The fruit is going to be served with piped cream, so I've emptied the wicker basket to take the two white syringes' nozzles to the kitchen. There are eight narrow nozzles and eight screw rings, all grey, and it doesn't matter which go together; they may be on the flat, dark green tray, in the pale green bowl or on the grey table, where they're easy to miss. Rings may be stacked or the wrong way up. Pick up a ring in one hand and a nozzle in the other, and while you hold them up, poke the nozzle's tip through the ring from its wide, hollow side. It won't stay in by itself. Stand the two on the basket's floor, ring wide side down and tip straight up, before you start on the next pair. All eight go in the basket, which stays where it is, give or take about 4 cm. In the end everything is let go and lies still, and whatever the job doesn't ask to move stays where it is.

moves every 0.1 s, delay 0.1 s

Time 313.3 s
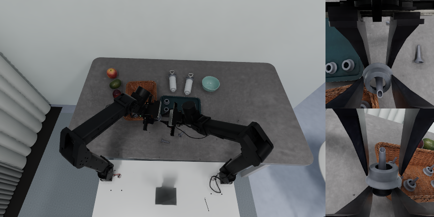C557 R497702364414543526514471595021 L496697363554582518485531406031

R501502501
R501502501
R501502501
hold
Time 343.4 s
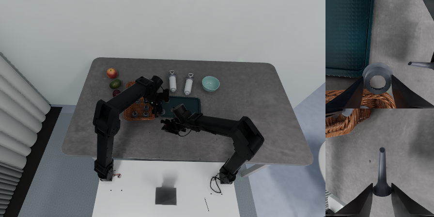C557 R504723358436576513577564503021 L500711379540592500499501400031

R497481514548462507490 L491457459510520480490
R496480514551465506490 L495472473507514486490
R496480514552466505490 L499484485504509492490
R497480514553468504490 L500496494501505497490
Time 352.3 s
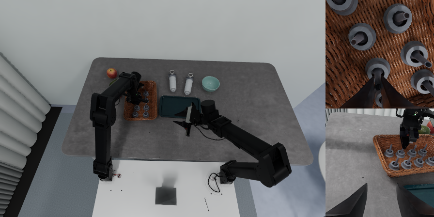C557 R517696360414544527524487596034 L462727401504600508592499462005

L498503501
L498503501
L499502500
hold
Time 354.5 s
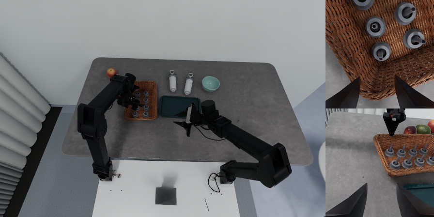C557 R518696360415544527523487596034 L456713383503599510593501463039

L488481454
L493490473
L497495487
L499499496
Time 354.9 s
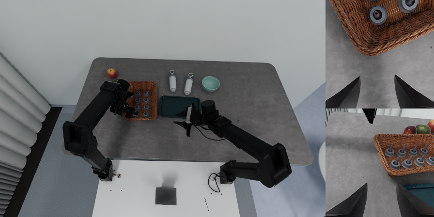C557 R518696360415544527523487596034 L452707369503599510593501463039

L499499498
L500499498
L500499498
L500499498
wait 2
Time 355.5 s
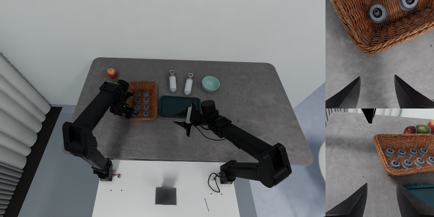C557 R518696360415544527523487596034 L451706369503600509593500463039

hold
hold
hold
hold
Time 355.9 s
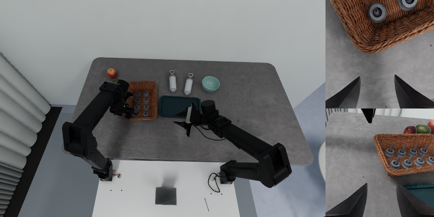C557 R518696360415544527523487596034 L451706368503600509593500463039

hold
hold
hold
hold
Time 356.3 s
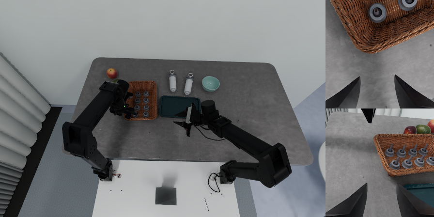C557 R518696360415544527523487596034 L451706368503600509593500463039

hold
hold
hold
hold
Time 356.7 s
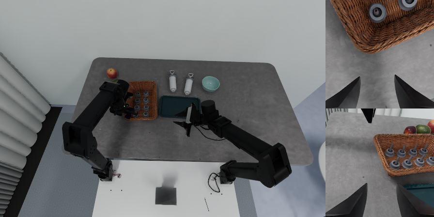C557 R518696360415544527523487596034 L451706368503600509593500463039

done
